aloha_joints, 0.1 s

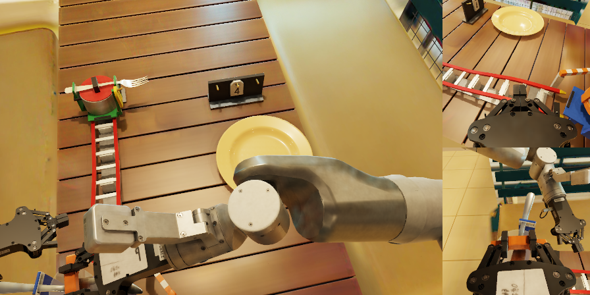R joints 59 15 -69 -116 65 40 5, 237 245 304, -7 95 -30, 100 8 0, 28. L joints -56 87 84 -85 -72 -16 -66, 378 311 167, 32 -88 -35, -93 -37 8, 0. Camera 113 78 809, 49 -9 -87, -18 -98 0
[-0.971, 1.524, 1.463, -1.481, -1.254, -0.279, -1.153, 0.00, 1.037, 0.266, -1.209, -2.025, 1.132, 0.693, 0.095, 0.40]

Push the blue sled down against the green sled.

[-0.971, 1.524, 1.463, -1.481, -1.254, -0.279, -1.153, 0.00, 1.038, 0.264, -1.206, -2.025, 1.133, 0.689, 0.094, 0.00]
